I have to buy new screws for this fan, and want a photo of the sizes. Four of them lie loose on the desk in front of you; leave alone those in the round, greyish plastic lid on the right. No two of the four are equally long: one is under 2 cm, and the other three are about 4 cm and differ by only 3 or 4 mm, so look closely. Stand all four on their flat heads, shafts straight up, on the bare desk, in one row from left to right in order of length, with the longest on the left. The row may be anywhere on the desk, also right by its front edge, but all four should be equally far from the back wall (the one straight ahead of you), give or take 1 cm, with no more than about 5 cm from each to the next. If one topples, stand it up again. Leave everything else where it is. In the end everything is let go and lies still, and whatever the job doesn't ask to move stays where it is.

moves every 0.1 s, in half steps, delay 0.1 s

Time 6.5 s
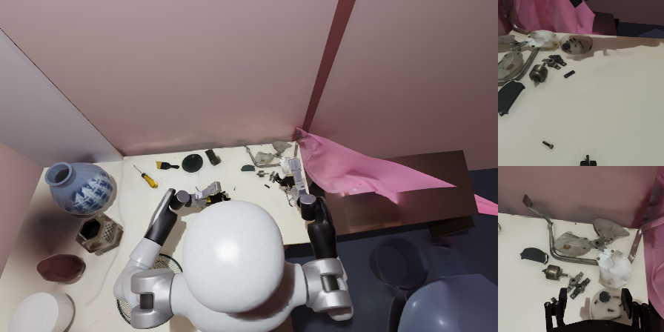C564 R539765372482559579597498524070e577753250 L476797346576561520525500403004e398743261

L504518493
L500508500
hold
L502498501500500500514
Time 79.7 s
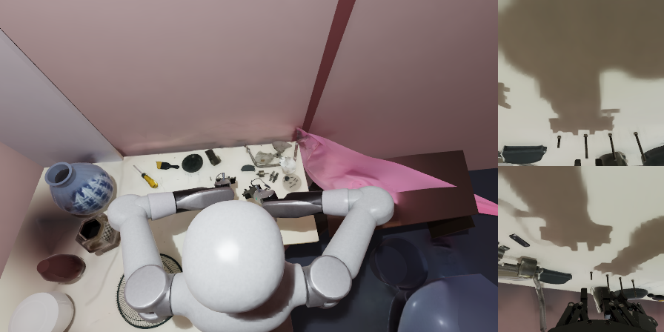C564 R495784359463580548418497442018e590697315 L469786373495582556400500492018e404703308

L473454466
L471472458
L473484460
L480494471
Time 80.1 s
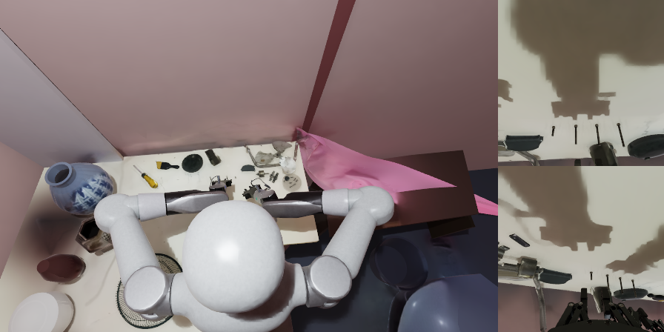C564 R495784359463580548418497442018e590697315 L464780366495582557400500492018e398698306

L486496485e492472500
L492498493e499474504
L498494501
hold
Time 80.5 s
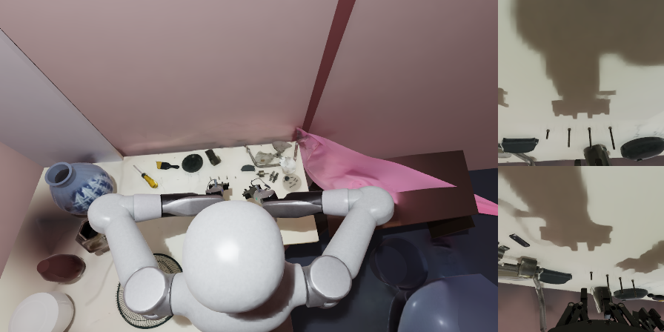C564 R495784359463580548418497442018e590697315 L462780364495582557400499492018e396695305

hold
hold
hold
hold
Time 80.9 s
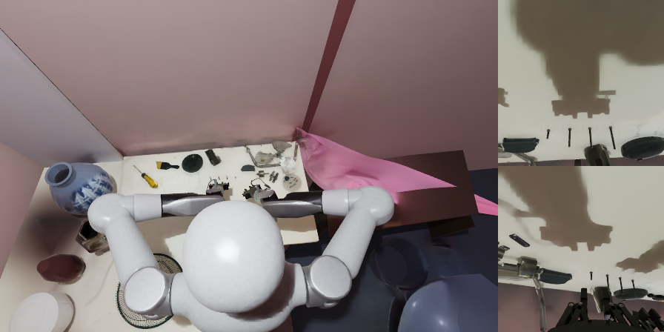C564 R495784359463580548418497442018e590697315 L463779364495582557400499492018e397695306

hold
hold
hold
hold
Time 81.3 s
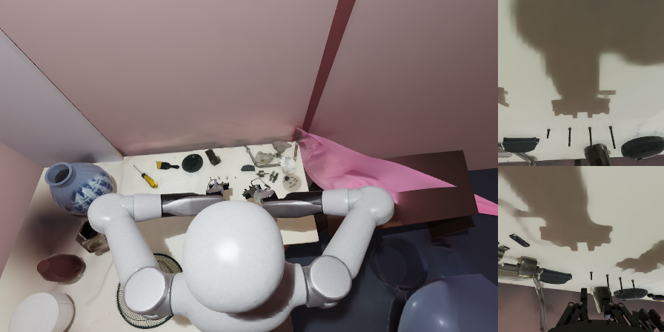C564 R495784359463580548418497442018e590697315 L463779364495582557400499492018e397695306

hold
hold
hold
hold
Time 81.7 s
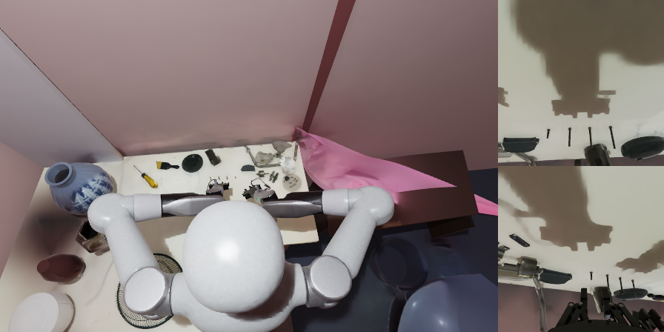C564 R495784359463580548418497442018e590697315 L463779364495582557400499492018e397695306

done
